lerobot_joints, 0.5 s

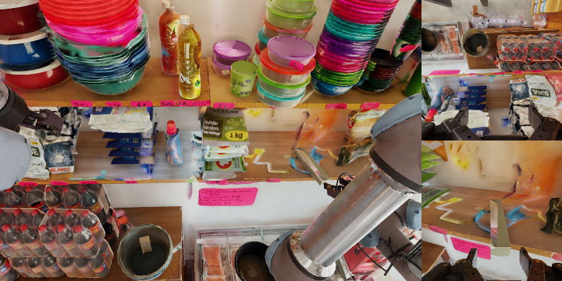R joints 22 -70 143 -171 -35 -259, 466 -525 60, 78 24 -58, 28 -96 -2, 66. L joints 71 -126 113 -102 -81 -15, 372 363 413, 45 1 -89, 2 100 2, 87. Camera -112 2 863, 71 -7 -70, -5 -100 5
{"right_j1.pos": 22.0, "right_j2.pos": -70.1, "right_j3.pos": 143.1, "right_j4.pos": -170.7, "right_j5.pos": -35.4, "right_j6.pos": -258.9, "right_grip.pos": 75, "left_j1.pos": 70.9, "left_j2.pos": -125.9, "left_j3.pos": 113.0, "left_j4.pos": -101.7, "left_j5.pos": -80.9, "left_j6.pos": -14.7, "left_grip.pos": 99}

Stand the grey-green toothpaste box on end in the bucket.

{"right_j1.pos": 21.7, "right_j2.pos": -69.8, "right_j3.pos": 142.6, "right_j4.pos": -170.4, "right_j5.pos": -34.9, "right_j6.pos": -259.9, "right_grip.pos": 75, "left_j1.pos": 70.9, "left_j2.pos": -125.9, "left_j3.pos": 113.0, "left_j4.pos": -101.7, "left_j5.pos": -80.9, "left_j6.pos": -14.7, "left_grip.pos": 99}
